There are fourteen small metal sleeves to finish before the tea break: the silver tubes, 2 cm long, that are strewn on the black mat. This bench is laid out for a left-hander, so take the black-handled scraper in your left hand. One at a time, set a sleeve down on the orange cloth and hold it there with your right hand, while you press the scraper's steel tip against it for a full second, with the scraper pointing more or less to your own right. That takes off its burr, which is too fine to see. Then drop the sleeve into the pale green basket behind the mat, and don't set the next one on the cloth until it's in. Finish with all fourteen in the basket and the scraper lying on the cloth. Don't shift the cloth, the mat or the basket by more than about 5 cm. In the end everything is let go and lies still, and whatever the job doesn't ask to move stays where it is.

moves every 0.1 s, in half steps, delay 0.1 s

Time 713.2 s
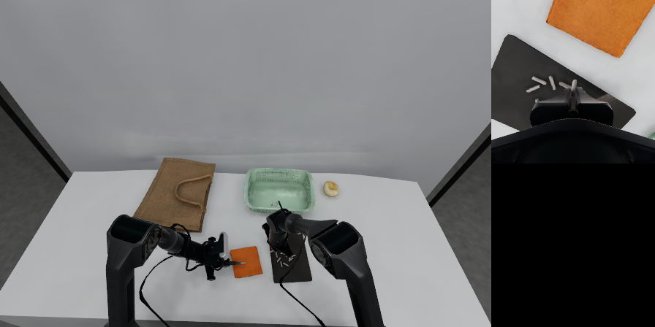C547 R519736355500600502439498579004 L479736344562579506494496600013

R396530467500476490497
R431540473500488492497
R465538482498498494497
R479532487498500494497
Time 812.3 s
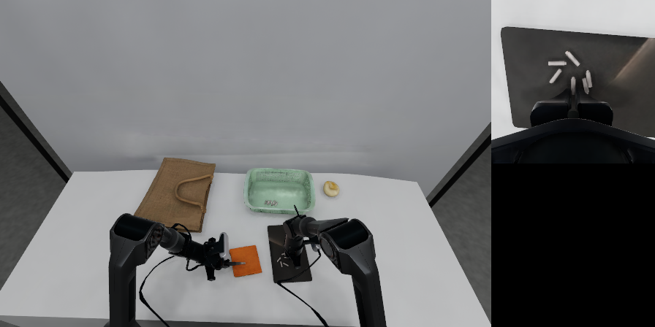C547 R536742351501600497485503599004 L479739344561579505494499600013

R358474501508408496498
R354490497508406494498
R363502492506414492498
R401516491502446492498
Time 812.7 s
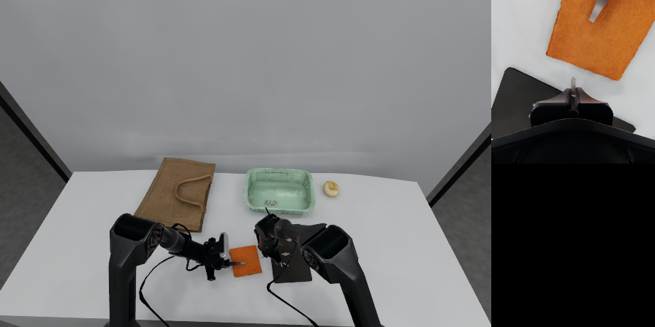C547 R512738351501600501442500582004 L479739344561579505494499600013

R431524489502470494498
R464524494502488496498
R478520497
R488510501
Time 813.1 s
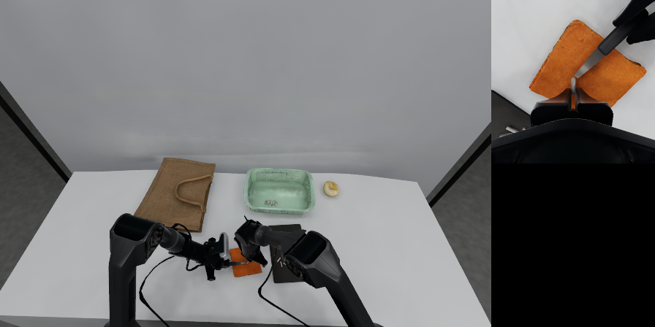C547 R500742349503600502428501569004 L479739344561579505494499600013

R494502502
hold
hold
R500498504
R500498504
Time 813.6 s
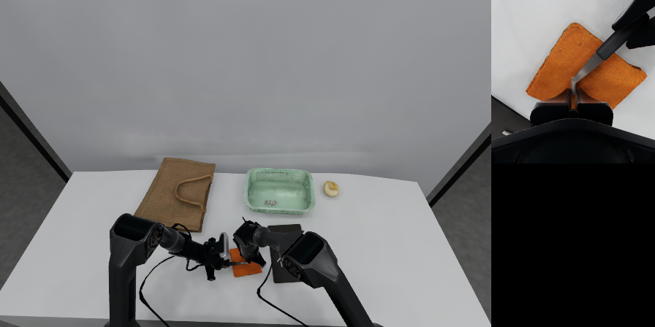C547 R499743349504600502428501569004 L479739344561579505494499600013

hold
hold
hold
R498502502 L504500502
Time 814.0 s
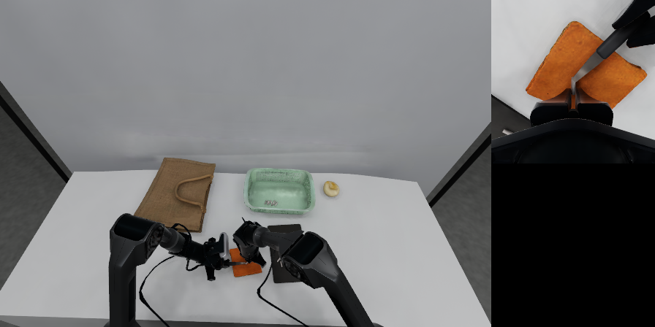C547 R499743349504600502428501569004 L479739344561579505494499600013

R498506500 L508502506502500498490
R498508502 L510506508502502500490
R498508502 L512512509
R498506502 L512510509
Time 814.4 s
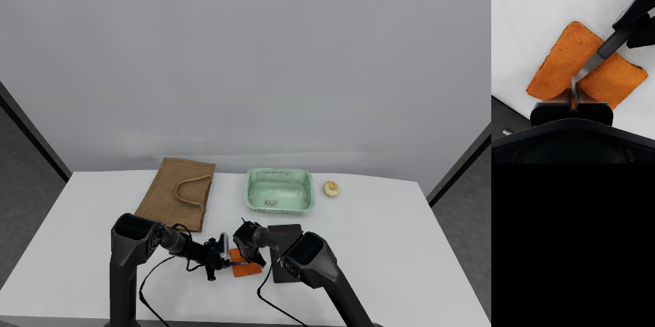C547 R499744349505600502428502569004 L479740344561579505493499600013

R498504502 L512510507502504500490
R498502502 L508504506
L506500506
L506498504
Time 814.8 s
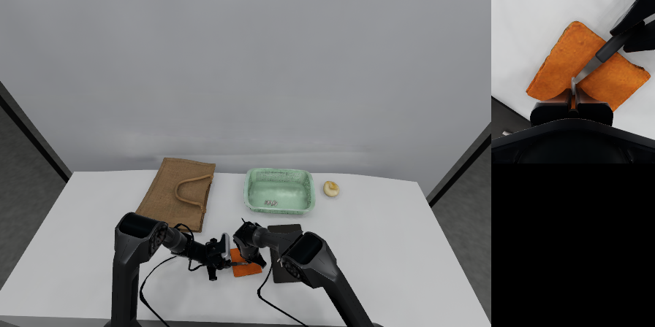C547 R500744349505600502428502569004 L480741344561579504494499600013

L506498504
L506498504
L504498504
L502500502
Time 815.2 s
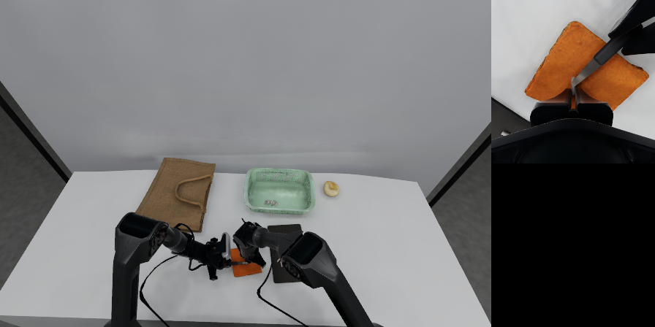C547 R499744349504600502428501569004 L480741345561579505494499600013

hold
hold
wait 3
L500506498498500500490
L498510496
